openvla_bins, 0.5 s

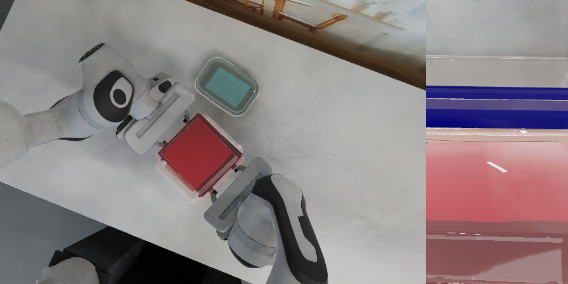R 27 95 849, -57 -47 67, 68 -73 6, 68. L -94 -22 866, 57 58 58, 68 -73 7, 69. Camera 973, 0 -9 -100

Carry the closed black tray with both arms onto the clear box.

128 128 128 128 128 128 225 128 128 128 128 129 129 225
